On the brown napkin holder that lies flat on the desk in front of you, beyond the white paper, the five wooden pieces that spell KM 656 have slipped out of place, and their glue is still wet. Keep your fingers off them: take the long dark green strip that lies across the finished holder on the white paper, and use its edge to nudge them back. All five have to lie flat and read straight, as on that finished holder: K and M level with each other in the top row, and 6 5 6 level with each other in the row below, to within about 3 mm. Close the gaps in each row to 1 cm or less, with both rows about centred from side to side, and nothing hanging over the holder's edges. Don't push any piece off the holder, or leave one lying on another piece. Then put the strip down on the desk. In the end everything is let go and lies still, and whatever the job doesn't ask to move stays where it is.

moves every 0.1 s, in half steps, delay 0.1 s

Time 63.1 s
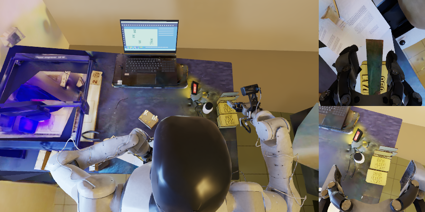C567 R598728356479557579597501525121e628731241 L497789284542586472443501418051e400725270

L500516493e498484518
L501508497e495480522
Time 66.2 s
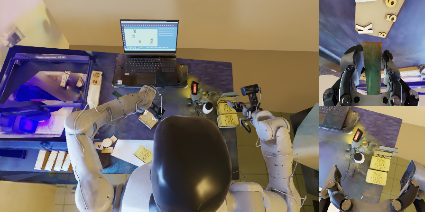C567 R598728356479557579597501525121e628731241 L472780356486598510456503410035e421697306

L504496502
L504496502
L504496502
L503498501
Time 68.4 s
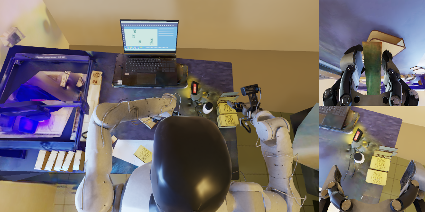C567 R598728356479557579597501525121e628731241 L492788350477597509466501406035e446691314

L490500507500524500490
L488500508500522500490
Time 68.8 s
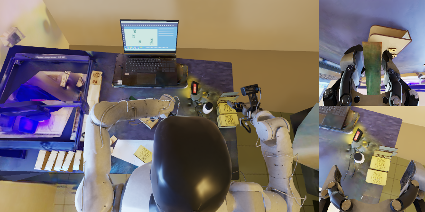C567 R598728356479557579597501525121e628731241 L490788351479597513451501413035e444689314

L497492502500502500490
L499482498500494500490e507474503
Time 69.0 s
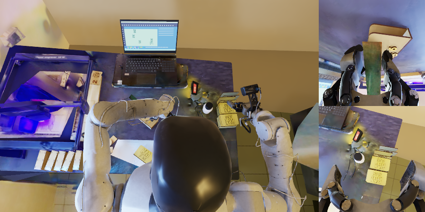C567 R598728356479557579597501525121e628731241 L490788351479597513449500414035e443688314

L491480504501492502490e501472502
L482480512503494501490
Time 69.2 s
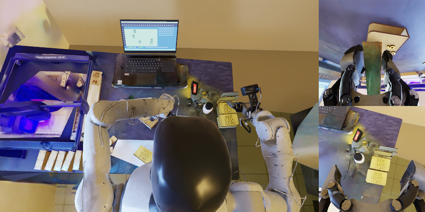C567 R598728356479557579597501525121e628731241 L490786351479597512451500413035e443686314

L455486522500490500490
L435490533500486500490
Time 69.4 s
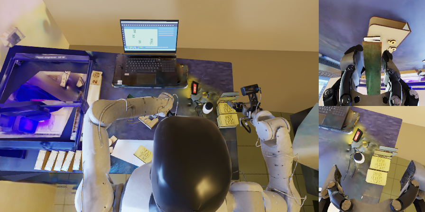C567 R598728356479557579597501525121e628731241 L489785352478597513453501412035e443685314

L425500539501484502490
L424508538501486502490
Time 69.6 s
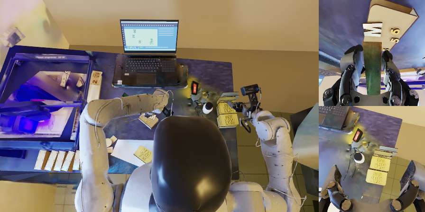C567 R598728356479557579597501525121e628731241 L483784355478597511457501410035e439684314

L444514524500490500490
L465520513498492501490
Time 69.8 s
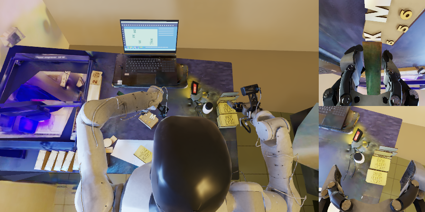C567 R598728356479557579597501525121e628731241 L474784360477597511462501408035e436684313

L487514502
L494506499
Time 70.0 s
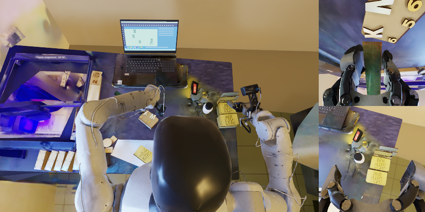C567 R598728356479557579597501525121e628731241 L472786361476597510464501407035e435685313

hold
hold
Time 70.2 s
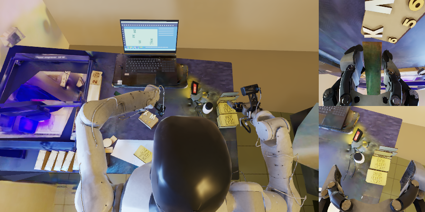C567 R598728356479557579597501525121e628731241 L471786361476597510464501407035e435685313

hold
L508494497500508500490
L517484496498518501490
L540486488497526499490
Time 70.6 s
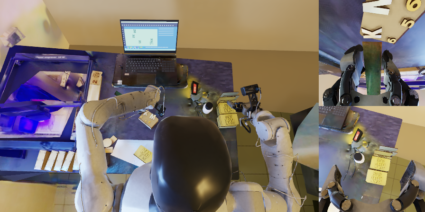C567 R598728356479557579597501525121e628731241 L472786360476597510460500408035e435685313

L561494484499532498490
L551508483499528498490
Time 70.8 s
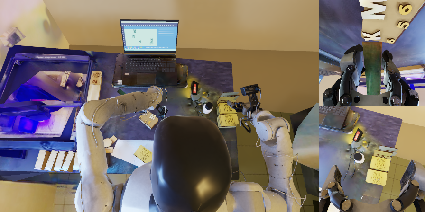C567 R598728356479557579597501525121e628731241 L476785359477597512451499413035e436684313

L529516490499520498490e519492504
L508520495499510498490e517488503
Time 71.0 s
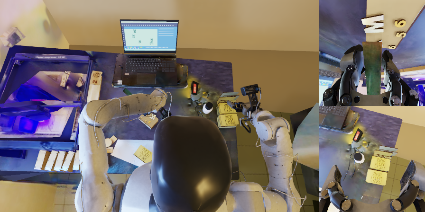C567 R598728356479557579597501525121e628731241 L481786358479597513443499418035e439684314

L499512503
L499506503
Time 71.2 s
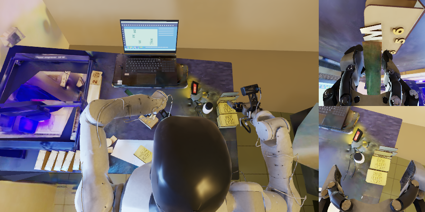C567 R598728356479557579597501525121e628731241 L482788357480597514441499419035e440684314

L504502499
L505502497e516482502
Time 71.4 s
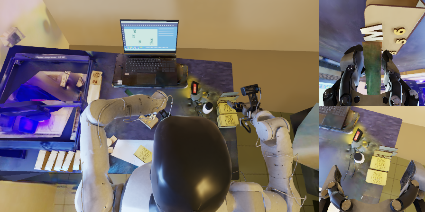C567 R598728356479557579597501525121e628731241 L482788357480597514441500419035e441683314

L505500497500502500490e520476501
L505498497500506500490
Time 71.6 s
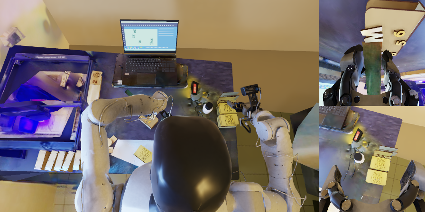C567 R598728356479557579597501525121e628731241 L483788357480597514441500419035e442682314

L505498497
L505498497500504500490
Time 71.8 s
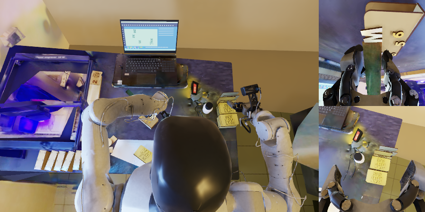C567 R598728356479557579597501525121e628731241 L483788356481597514439500420035e443681314

L503498498e517482501
L500490500e517472501
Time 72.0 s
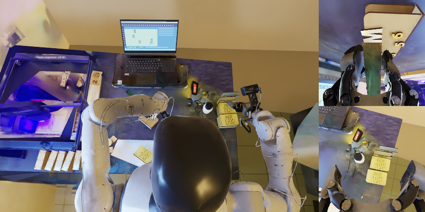C567 R598728356479557579597501525121e628731241 L484788356481597514439500421035e444680314

L497480502
L488478508501490502490
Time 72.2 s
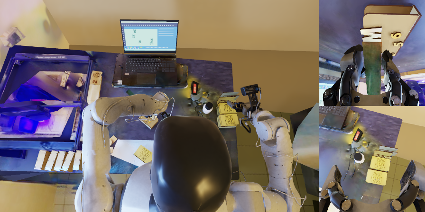C567 R598728356479557579597501525121e628731241 L484787356481597514438499421035e445677314

L479480509501482502490
L452488525503472501490
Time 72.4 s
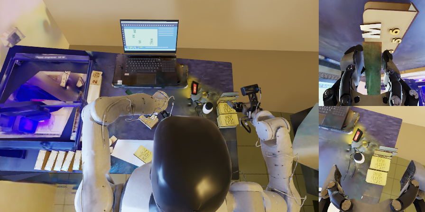C567 R598728356479557579597501525121e628731241 L483786356480597513442499419035e445676314

L429496534503466501490
L440506529503472501490
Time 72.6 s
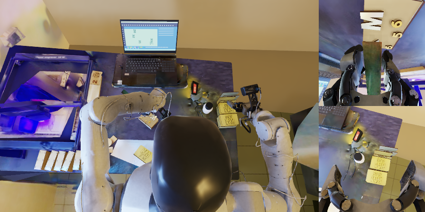C567 R598728356479557579597501525121e628731241 L478785358478597511451499413035e443676314

L467516515500478500490
L485512503500488500490e507502500
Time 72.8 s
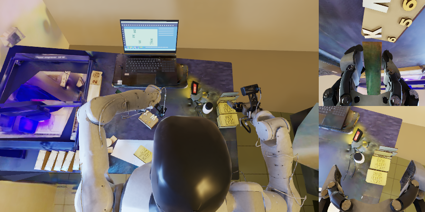C567 R598728356479557579597501525121e628731241 L473785360477597510459500409035e441676314

L492504503e507496500
hold
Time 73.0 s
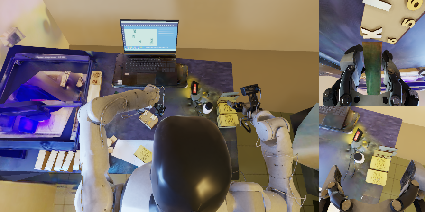C567 R598728356479557579597501525121e628731241 L471787361477597509463500407035e442677314

hold
hold
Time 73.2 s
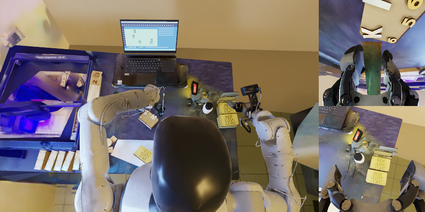C567 R598728356479557579597501525121e628731241 L471787361477597509463500407035e442677314

L501504502
L501512502
L504512499
L505506497
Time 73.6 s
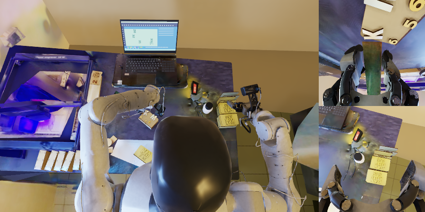C567 R598728356479557579597501525121e628731241 L471788361477597509462500407035e442677314

L508502497498504501490
L508500497500508500490
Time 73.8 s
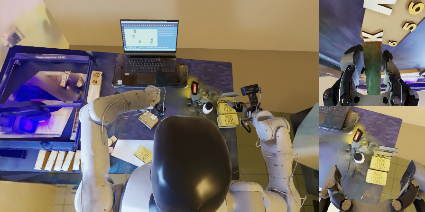C567 R598728356479557579597501525121e628731241 L472788361477597509462500408035e443677314

L511500498500512500490
L509500496500512500490e512488500
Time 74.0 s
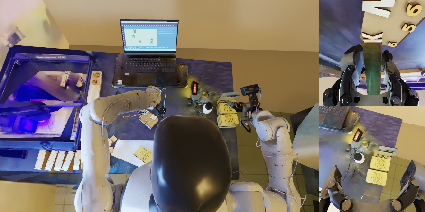C567 R598728356479557579597501525121e628731241 L473788360477597510459500409035e443677314

L511500498500510500490e514486500
L506498498500512500490
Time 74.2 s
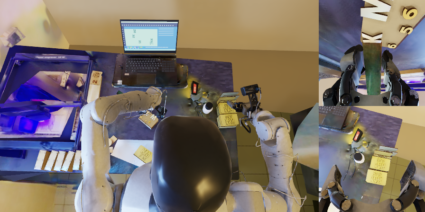C567 R598728356479557579597501525121e628731241 L474788360478597511455500411035e444676314

L506498498500512500490
L506500498500510500490
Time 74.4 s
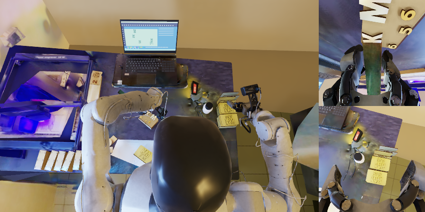C567 R598728356479557579597501525121e628731241 L475788360478597512452500412035e445676314

L508500497500510500490
L508500495500512500490
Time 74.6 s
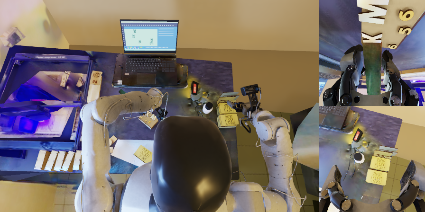C567 R598728356479557579597501525121e628731241 L475788360479597513448500415035e445675314

L509498496500512500490e514486500
L508498495497510499490e516484499
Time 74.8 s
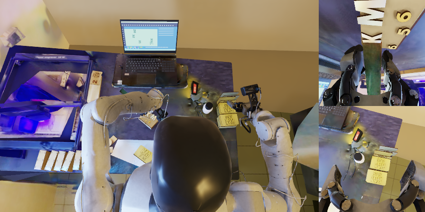C567 R598728356479557579597501525121e628731241 L476788359479597514444500417035e445675314

L503498498498508501490
L502500499
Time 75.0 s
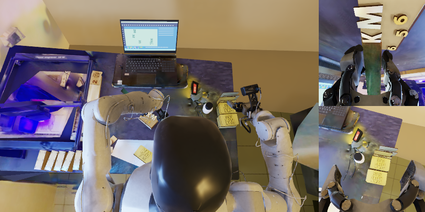C567 R598728356479557579597501525121e628731241 L477788359480597514442499419035e447673314

L500492500
L498482501
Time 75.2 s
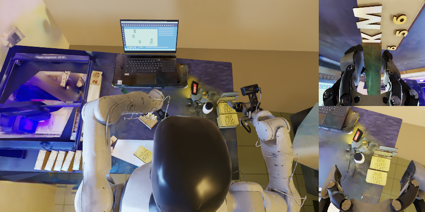C567 R598728356479557579597501525121e628731241 L477788359480597514441499419035e447673314

L488478496502488499490e502472496
L480480492503476501490e499472496
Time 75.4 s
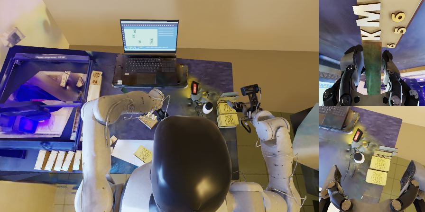C567 R598728356479557579597501525121e628731241 L477786358480597513443499418035e447671314

L449488481502468503490
L431498468500460500490
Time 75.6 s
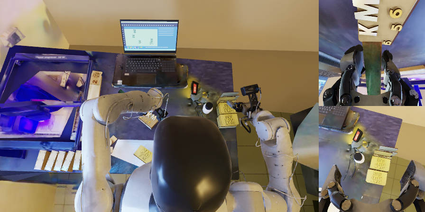C567 R598728356479557579597501525121e628731241 L474785357478597512451500413035e446669313

L440508475498466501490
L467514486501476502490
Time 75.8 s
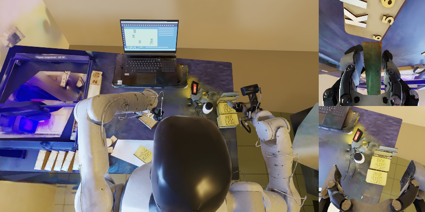C567 R598728356479557579597501525121e628731241 L469785354477597509462500408035e443667313

L487510492500488500490
L494506494
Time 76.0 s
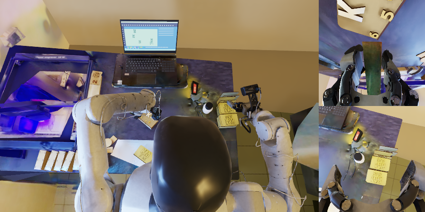C567 R598728356479557579597501525121e628731241 L465786353476597508471500404035e441668313

hold
hold
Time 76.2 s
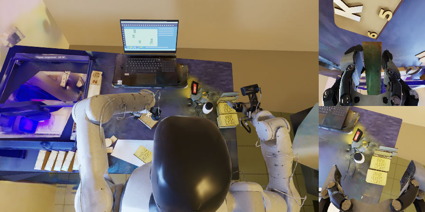C567 R598728356479557579597501525121e628731241 L465786352476597507471500404035e441668313

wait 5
L500506500
L500512500
L503510501
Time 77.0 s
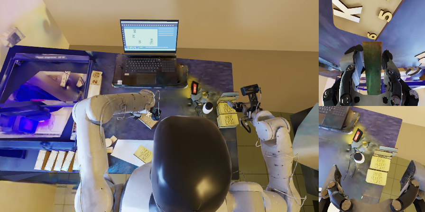C567 R598728356479557579597501525121e628731241 L465787352476597506472499404035e441668313

L507504500
L509500499501506502490
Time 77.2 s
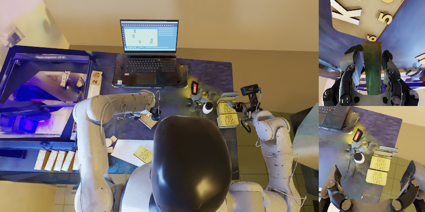C567 R598728356479557579597501525121e628731241 L465788352476597506472499404035e441669313

L511500498500508500490
L511500498500510500490
